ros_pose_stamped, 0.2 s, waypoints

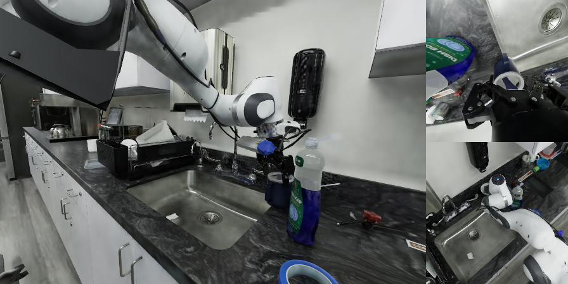R 809 -228 246, 24 -11 -96, 43 90 1, 89. Camera 204 -410 471, 78 61 -16, 62 -79 3
pose: {position: {x: 0.8090, y: -0.2276, z: 0.2465}, orientation: {x: 0.218, y: 0.966, z: -0.027, w: 0.132}}
gripper: {position: 0.0886}

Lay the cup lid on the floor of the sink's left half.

pose: {position: {x: 0.8097, y: -0.2271, z: 0.2459}, orientation: {x: 0.222, y: 0.965, z: -0.031, w: 0.134}}
